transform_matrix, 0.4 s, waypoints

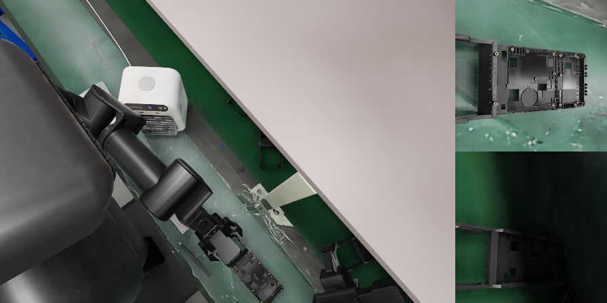R 369 -395 94, 64 9 -76, -12 -97 -22, 100. L 152 -179 50, 5 -58 -82, -100 -9 1, 76. Camera 191 -128 841, 17 21 -96, 78 -63 0
right matrix: 0.755 -0.125 0.643 0.369 -0.235 -0.968 0.088 -0.395 0.612 -0.218 -0.760 0.094; gripper: 0.100
left matrix: 0.077 -0.996 0.047 0.152 -0.812 -0.090 -0.577 -0.179 0.579 0.006 -0.815 0.050; gripper: 0.076

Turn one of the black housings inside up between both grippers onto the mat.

right matrix: 0.770 -0.173 0.614 0.392 -0.209 -0.978 -0.014 -0.405 0.603 -0.117 -0.789 0.084
left matrix: 0.073 -0.996 0.048 0.154 -0.817 -0.087 -0.569 -0.182 0.571 0.002 -0.821 0.038; gripper: 0.035
